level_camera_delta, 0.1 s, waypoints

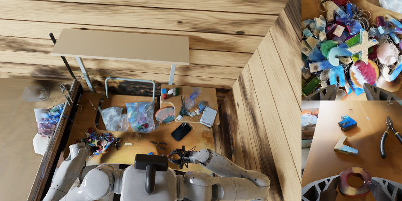R 161 1267 324, -77 61 18, 23 0 97, 41. L -379 1209 353, -3 94 35, 97 -6 24, 31. Camera 1283, 1 85 52, 100 -1 0

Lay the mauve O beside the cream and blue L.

R500500499500500500493 L483517494501488499499
